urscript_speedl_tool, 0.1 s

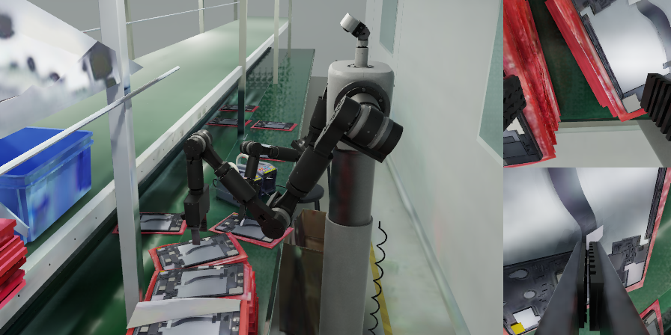R -42 889 1850, -21 91 -35, -47 -41 -78, 2. L -160 723 1379, 3 100 1, 15 -1 99, 80. Camera 930, 0 34 94, 100 0 0

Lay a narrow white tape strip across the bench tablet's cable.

speedl(in_tool([-0.002, 0.001, 0.010, -0.07, -0.04, -0.01]), a=5) # right
rq_move(255) # right
speedl(in_tool([0.000, 0.000, 0.000, 0.00, 0.00, 0.00]), a=5) # left
rq_move(0) # left
